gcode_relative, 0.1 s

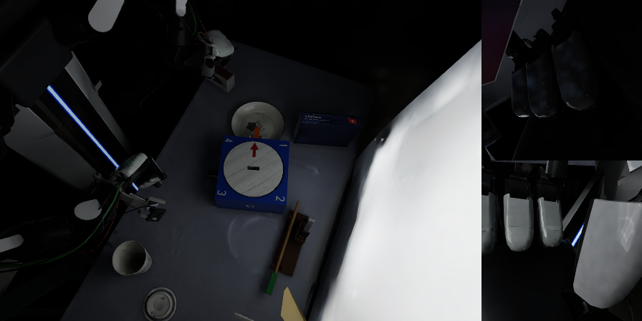R 236 -82 142, 3 -9 -100, 40 -91 9, 35, tips 43 104 72, 47 43 77, 26 77 10, 41 75 -2, 54 74 -18. L 168 386 86, 38 -12 -92, 25 97 -2, 29, tips 39 -98 75, 40 -42 78, 23 -72 14, 36 -75 1, 53 -72 -12. Camera 560 -223 948, -18 37 -91, 90 44 0

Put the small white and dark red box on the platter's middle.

T1 G91 G1 X0.0 Y0.0 Z0.0 A0.0 B0.0 C0.0 S40.0
T2 G91 G1 X10.4 Y-8.8 Z4.3 A-0.3 B-0.3 C-2.4 S0.0
